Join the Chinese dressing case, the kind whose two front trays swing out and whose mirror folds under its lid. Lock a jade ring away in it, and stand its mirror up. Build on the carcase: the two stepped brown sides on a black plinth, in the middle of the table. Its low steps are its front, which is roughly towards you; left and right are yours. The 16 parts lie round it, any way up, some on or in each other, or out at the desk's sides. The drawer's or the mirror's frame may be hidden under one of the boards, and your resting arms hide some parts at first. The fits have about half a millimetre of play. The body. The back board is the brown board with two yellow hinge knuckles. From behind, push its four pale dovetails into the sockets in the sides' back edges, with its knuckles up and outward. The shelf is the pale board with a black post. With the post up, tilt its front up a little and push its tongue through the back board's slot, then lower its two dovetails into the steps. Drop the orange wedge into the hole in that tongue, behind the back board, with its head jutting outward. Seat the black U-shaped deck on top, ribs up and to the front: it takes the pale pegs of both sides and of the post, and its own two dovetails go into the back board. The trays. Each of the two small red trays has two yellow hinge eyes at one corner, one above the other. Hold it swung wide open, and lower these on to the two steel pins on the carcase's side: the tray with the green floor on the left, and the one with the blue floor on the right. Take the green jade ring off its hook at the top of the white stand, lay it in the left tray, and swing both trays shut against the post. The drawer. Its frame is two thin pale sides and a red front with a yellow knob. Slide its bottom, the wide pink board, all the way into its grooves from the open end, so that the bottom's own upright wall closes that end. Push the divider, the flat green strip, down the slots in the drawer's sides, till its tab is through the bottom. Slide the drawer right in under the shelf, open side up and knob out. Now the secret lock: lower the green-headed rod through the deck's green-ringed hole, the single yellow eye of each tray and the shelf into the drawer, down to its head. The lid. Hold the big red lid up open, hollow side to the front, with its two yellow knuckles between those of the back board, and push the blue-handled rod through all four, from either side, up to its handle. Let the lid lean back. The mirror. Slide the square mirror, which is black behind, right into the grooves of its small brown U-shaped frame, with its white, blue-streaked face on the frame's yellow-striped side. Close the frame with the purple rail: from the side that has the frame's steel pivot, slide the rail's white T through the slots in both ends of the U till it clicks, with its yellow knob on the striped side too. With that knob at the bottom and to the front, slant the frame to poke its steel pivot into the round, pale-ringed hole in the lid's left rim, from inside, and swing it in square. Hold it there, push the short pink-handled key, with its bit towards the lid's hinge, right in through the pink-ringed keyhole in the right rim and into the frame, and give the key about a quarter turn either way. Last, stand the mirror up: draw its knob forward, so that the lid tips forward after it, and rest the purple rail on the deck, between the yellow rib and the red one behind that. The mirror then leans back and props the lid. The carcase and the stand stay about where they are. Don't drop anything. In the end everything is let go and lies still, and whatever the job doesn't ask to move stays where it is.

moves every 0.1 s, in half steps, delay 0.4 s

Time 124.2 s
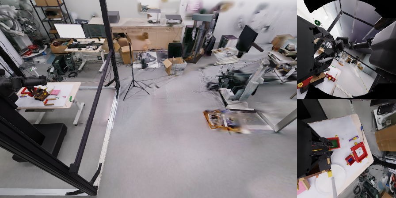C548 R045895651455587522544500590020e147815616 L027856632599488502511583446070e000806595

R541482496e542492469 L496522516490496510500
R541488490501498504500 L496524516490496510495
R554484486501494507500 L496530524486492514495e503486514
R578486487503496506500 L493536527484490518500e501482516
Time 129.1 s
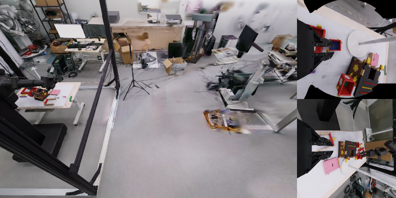C548 R114881637431571518525500597020e192780567 L015916683549587508516500401022e000798621

L508512500
L507512499
L508512500
L511514500
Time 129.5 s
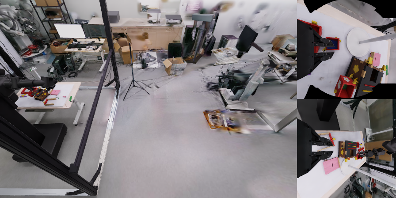C548 R114881637431571518525500597020e192780567 L017919683549587507515500401022e000801621

L508512500
L504506499500500500479
L501502499500500500478
L500500500500500500486
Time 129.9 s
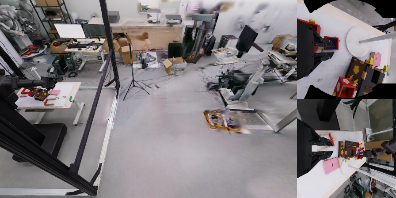C548 R114881637431571518525500597020e192780567 L019922683549587507515500401022e000803621

hold
hold
hold
hold
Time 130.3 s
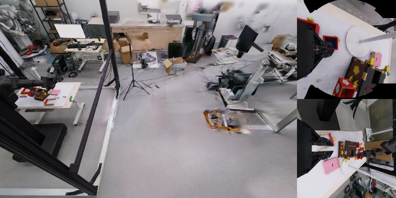C548 R114881637431571518525500597020e192780567 L019922683549587507515500401005e000803622

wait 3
L501468501
L503436500
L501402504503502500496
L504386501
L513384499501506499496
L518386496501508499496e458430480
L532408482503514500496e469448483
